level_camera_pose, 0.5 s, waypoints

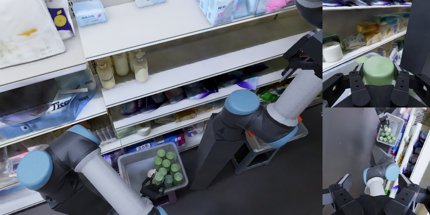R 270 337 236, -1 99 10, -58 -9 81, 85. L -16 1327 319, 41 31 86, 91 0 -42, 51. Camera 939, 0 85 52, 100 0 0
R567584309499599510442491581085 L496832330541531586591500458051

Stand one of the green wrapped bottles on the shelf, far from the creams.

R567584309499599510443491581085 L496818330541531586590500457011
